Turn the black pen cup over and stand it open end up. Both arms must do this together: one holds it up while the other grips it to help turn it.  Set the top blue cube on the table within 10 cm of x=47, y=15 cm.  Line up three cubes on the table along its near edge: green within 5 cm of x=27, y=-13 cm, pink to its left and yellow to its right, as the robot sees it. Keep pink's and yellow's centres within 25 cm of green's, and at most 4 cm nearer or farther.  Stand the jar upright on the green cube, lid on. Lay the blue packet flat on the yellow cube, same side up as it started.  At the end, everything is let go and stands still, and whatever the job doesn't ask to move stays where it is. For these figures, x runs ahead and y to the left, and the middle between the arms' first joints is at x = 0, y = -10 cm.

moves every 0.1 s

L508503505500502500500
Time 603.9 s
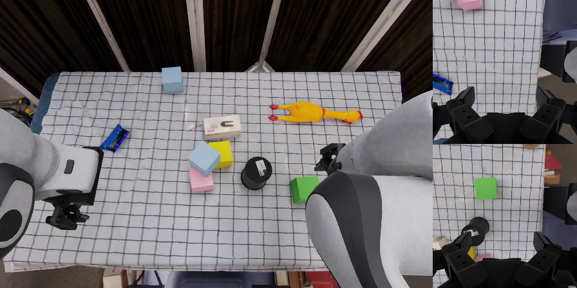C568 R554635273499600498498498400085e552550155 L431638272501600496498496400085e427550157

L515507510500504500500
L527512517500508500500
L536517522500511500500
L540519525500512500500
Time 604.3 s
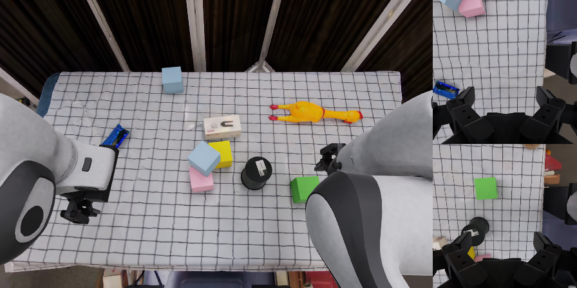C568 R554635273499600498498498400085e552550155 L437640276500600498491498400085e427548161

L541520527499512499500
L541521527499512499500
L541521528499513499500
L532517523499511499500
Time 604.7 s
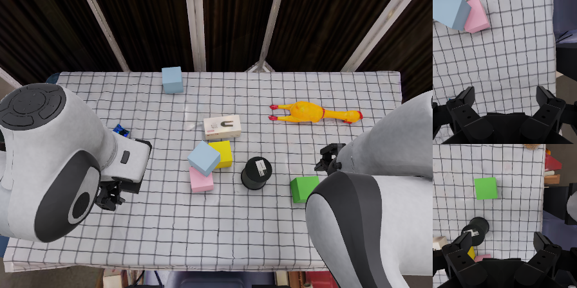C568 R554635273499600498498498400085e552550155 L449646283500600499480499402085e427544172

L533517523499511499500
L534517524499511499500
L539518526499512499500
L533516521499510499500
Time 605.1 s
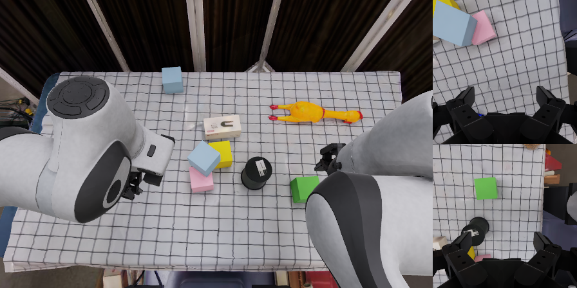C568 R554635273499600498498498400085e552550155 L458650289499600500471499404085e429543182

L534517522499511499500
L535518524499512499500
L538519526499513499500
L532517522499510499500
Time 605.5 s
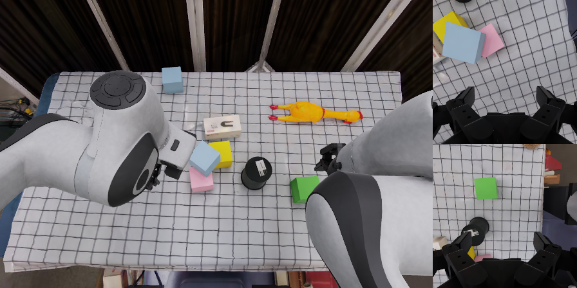C568 R554635273499600498498498400085e552550155 L468654294500600500462500408085e431542192

L533519523499511499500
L533521524499511500500
L537522527499513500500
L530519522499511501500
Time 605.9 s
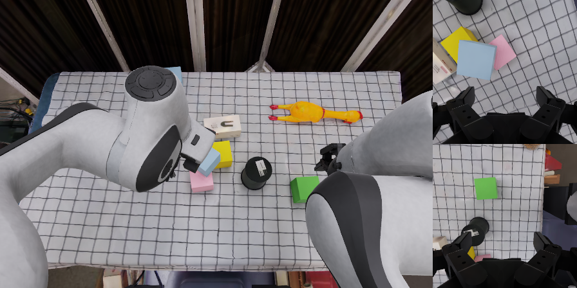C568 R554635273499600498498498400085e552550155 L477658300501600500453500412085e434543202

L528521522500510501500
L525522521500509501500
L523521519500509500500
L521520517500509500500
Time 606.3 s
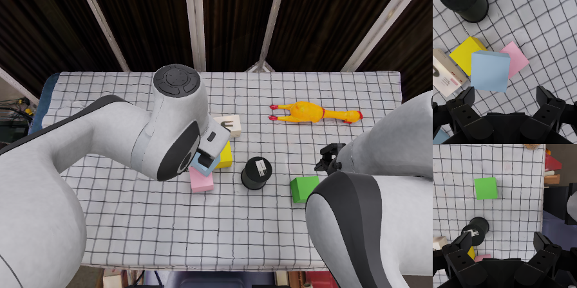C568 R554635273499600498498498400085e552550155 L485663304501600500447500415085e437544210

L518517515500508501500
L513513512500506501500
L510512509500505501500
L507512507500504500500
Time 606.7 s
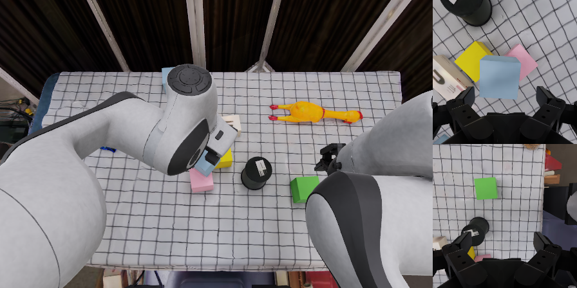C568 R554635273499600498498498400085e552550155 L488667307501600500443500418085e439546216

L506512506500504500500
L506513506500504501500
L506513505500504501500
L507513505500504501500
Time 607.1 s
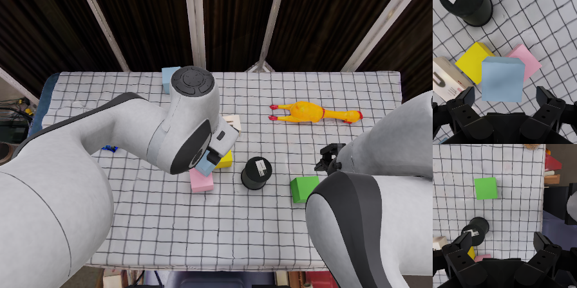C568 R554635273499600498498498400085e552550155 L489669308501600500442500418085e440547218

L506511504500503500500
L504508504
L503506503
L502504503
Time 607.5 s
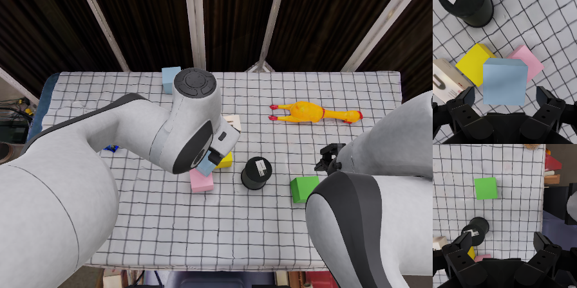C568 R554635273499600498498498400085e552550155 L490670308501600500442500419085e440547219

L502503503
L502504502
L501504502
L501503501
L500502501
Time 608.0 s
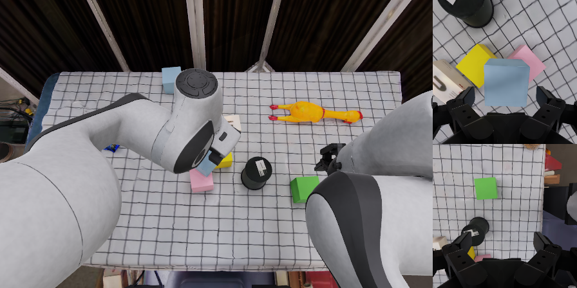C568 R554635273499600498498498400085e552550155 L491671308501600500440500420085e440548220

hold
hold
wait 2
L499504498500502501500
L500508497500504501500
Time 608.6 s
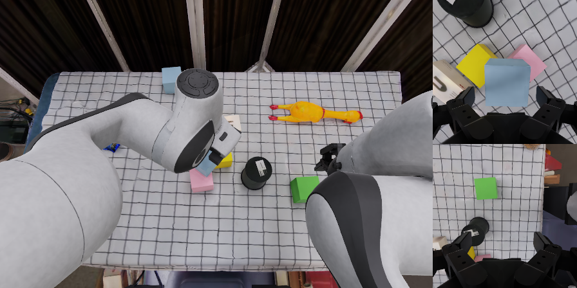C568 R554635273499600498498498400085e552550155 L491672309500600500439500421085e441548221

L500514497500503500500
L500520497
L499517497
L498517496
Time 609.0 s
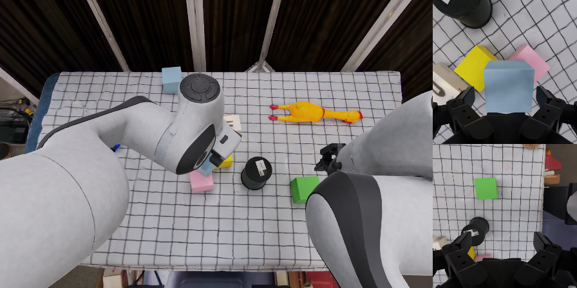C568 R554635273499600498498498400085e552550155 L492676309501600500438500422085e441549223

L497515496
L497514496
L496511495
L496511495
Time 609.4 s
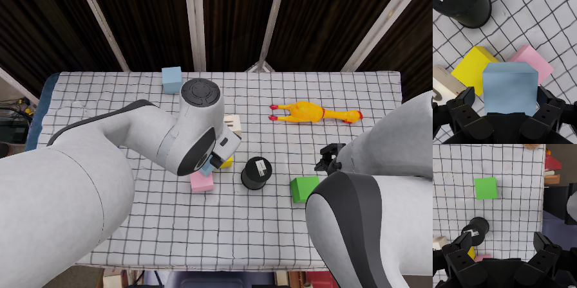C568 R554635273499600498498498400085e552550155 L492679309501600500437500422085e442550226

L496511495
L496511496
L496512496
L496509496
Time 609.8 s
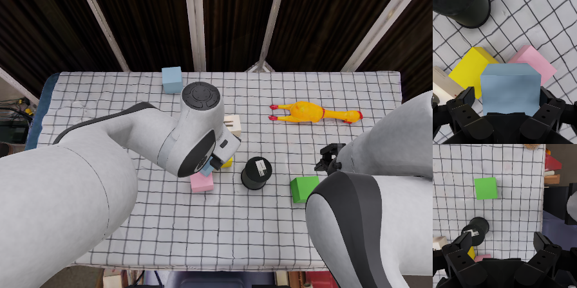C568 R554635273499600498498498400085e552550155 L492682309501600500436500423085e442551227

L495506496
L495503496
L495502496
L495501496
L495501496
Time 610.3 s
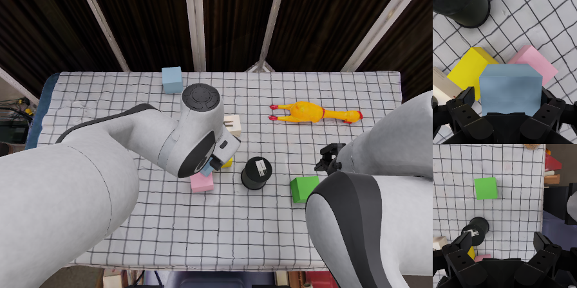C568 R554635273499600498498498400085e552550155 L492683309501600499436500423085e443551228

L495501496
L496500496
L497499497
L499497498
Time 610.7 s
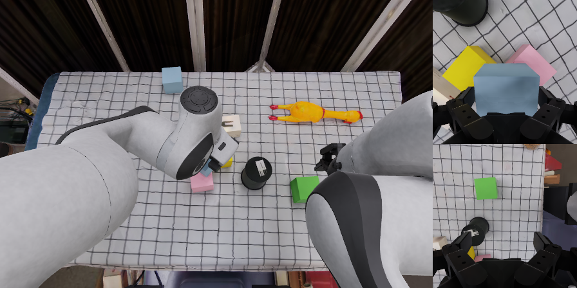C568 R554635273499600498498498400085e552550155 L491684308501600499437500422085e442551228

L500496499
L500497499
L500498499
hold
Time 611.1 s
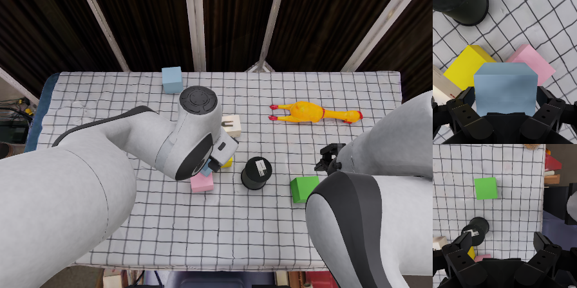C568 R554635273499600498498498400085e552550155 L491683308501600500438501422085e442551227

hold
hold
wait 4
L500500500500500500460
L500500500500500500460
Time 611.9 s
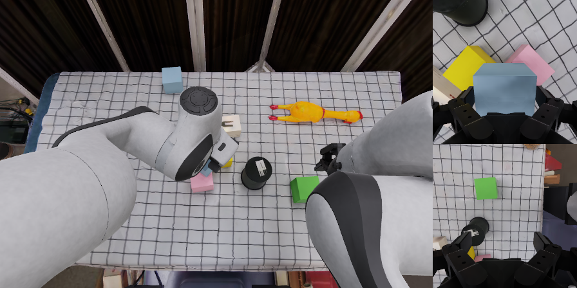C568 R554635273499600498498498400085e552550155 L491683308501600500438500422078e442551227

L501500500500500500460
L501500500500500500460
L500500500500500500460
L500500501500500500460
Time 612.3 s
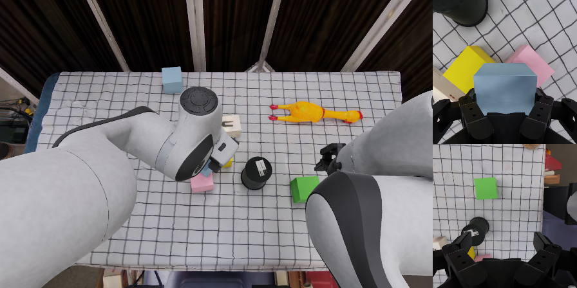C568 R554635273499600498498498400085e552550155 L491683308501600500438500422064e442551226

L500500501500500500460
L500500501500500500460
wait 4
L499491500
L498481500
L484477499
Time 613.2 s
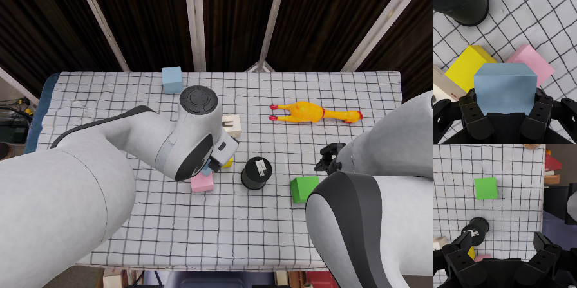C568 R554635273499600498498498400085e552550155 L491682308501600501438501422064e442550225

L470475497
L459477495
L451485491
L448492488497502499490
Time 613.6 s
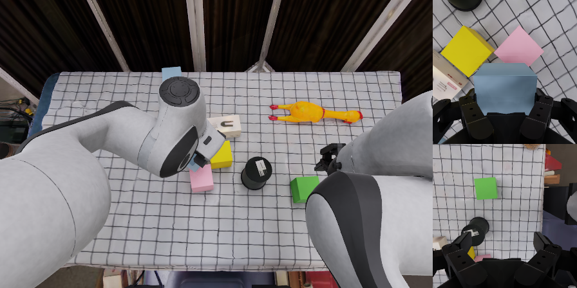C568 R554635273499600498498498400085e552550155 L480676310499600502439501421064e439548221

L448497486497502499490
L461499487498502499490
L462500488
L462501489
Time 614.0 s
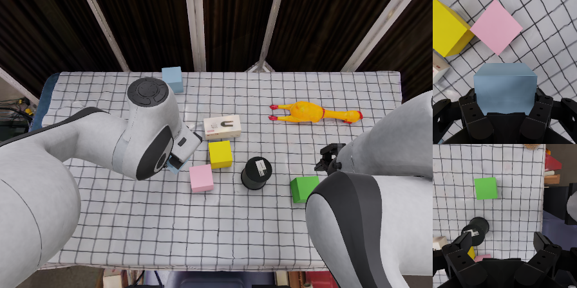C568 R554635273499600498498498400085e552550155 L466677308498600500438499421064e436546217

L458503490499502498490
L465503493500502497490
L464506494500502497490
L464509494501502497490
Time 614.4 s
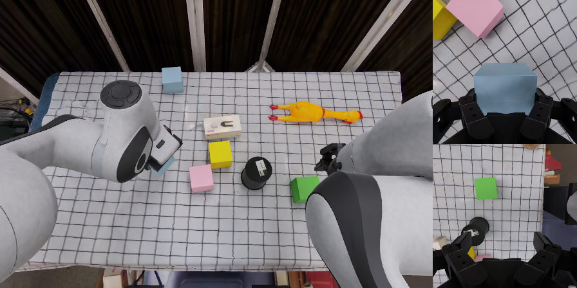C568 R554635273499600498498498400085e552550155 L454678307498600499438498421064e433546216

L460513494501502497490
L468511494
L470518495
L473524496
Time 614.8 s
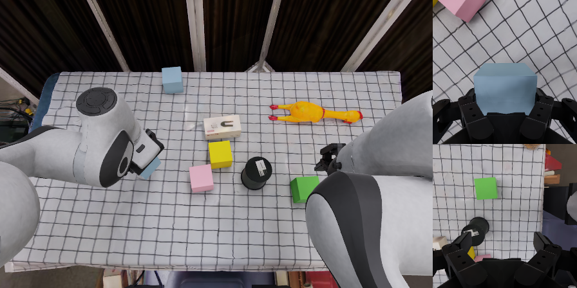C568 R554635273499600498498498400085e552550155 L443682306498600500438499421065e431546217

L474529497
L478529498
L485529499
L492527501
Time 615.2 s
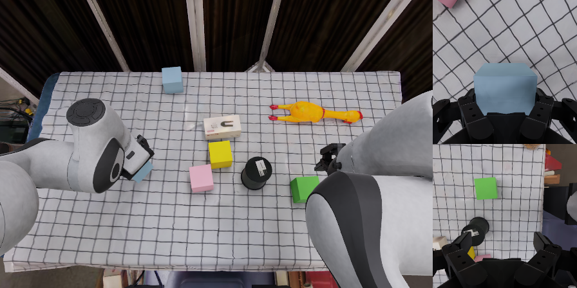C568 R554635273499600498498498400085e552550155 L436689305499600500438499421065e430547221

L497524502
L498521502
L498518502
L498515502
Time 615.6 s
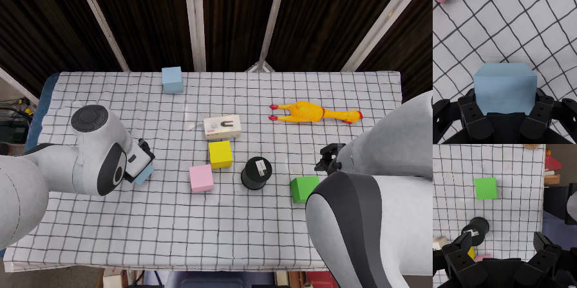C568 R554635273499600498498498400085e552550155 L436695304499600500438499422065e430549226

L498514503
L498513503
L498513503
L498512503
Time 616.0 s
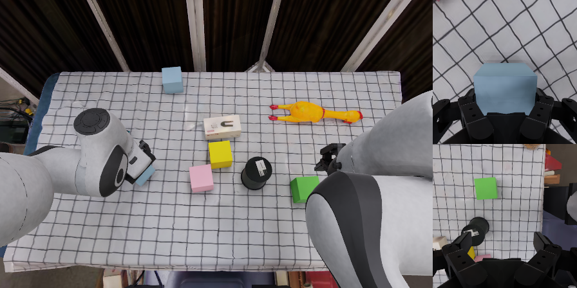C568 R554635273499600498498498400085e552550155 L436698304499600500438499422065e430550228

L498510503
L498507504
L498505504
L498503504
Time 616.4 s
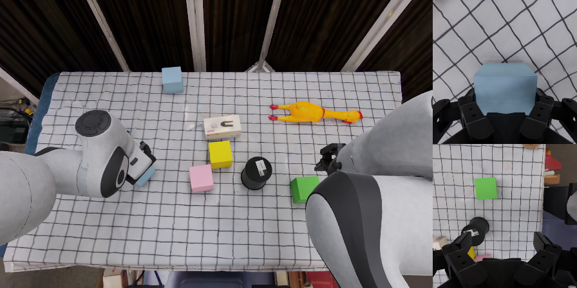C568 R554635273499600498498498400085e552550155 L436699304499600499438499422065e430551229

L498503504
L498503504
L498503504
L500503503
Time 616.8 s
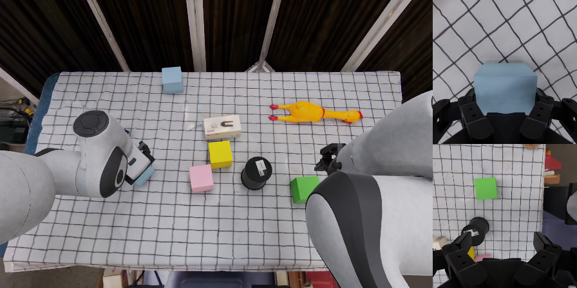C568 R554635273499600498498498400085e552550155 L435699305500600500437500422065e430551230

L501502503
L503501502
L503500502
L502500501
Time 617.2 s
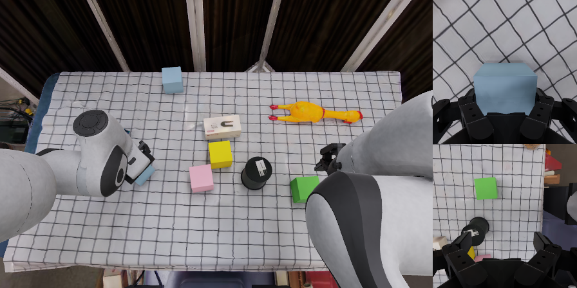C568 R554635273499600498498498400085e552550155 L435700305501600500437501422065e430551230

hold
hold
hold
hold
L500499499500499501519
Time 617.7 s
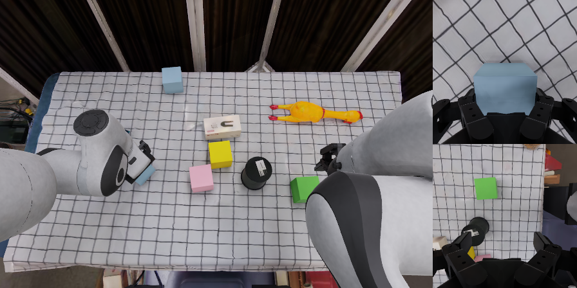C568 R554635273499600498498498400085e552550155 L436700305501600500437501422065e430551230

L500499499500499501519
L500499499500499501519
L500499499500499501515
L500499499500499501507
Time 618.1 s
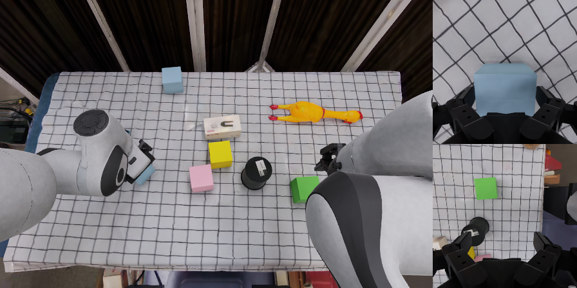C568 R554635273499600498498498400085e552550155 L436700305501600500437501422084e430551230

hold
hold
hold
hold
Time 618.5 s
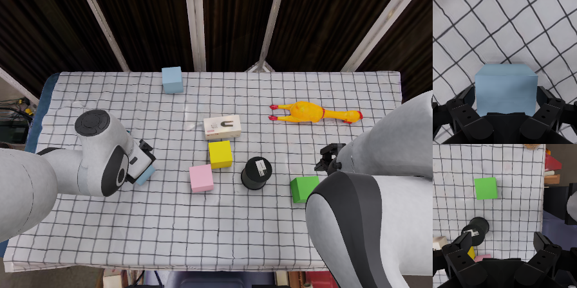C568 R554635273499600498498498400085e552550155 L436700305500600500438500422084e430551230

hold
hold
hold
L500489499
